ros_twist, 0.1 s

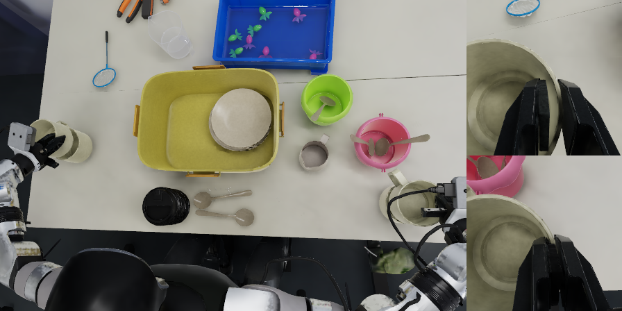R 178 -478 149, 54 1 -84, 2 -100 0, 7. L 322 375 148, 69 -25 -68, -33 -95 1, 10. Camera 149 -200 874, 16 18 -97, 1 -98 -18

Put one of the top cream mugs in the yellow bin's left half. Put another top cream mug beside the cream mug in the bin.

right_twist: {linear: {x: 0.000, y: 0.000, z: 0.000}, angular: {x: 0.00, y: 0.00, z: 0.00}}
right_gripper: {position: 0.000}
left_twist: {linear: {x: 0.031, y: -0.060, z: 0.101}, angular: {x: -0.04, y: 0.05, z: 0.33}}
left_gripper: {position: 0.000}
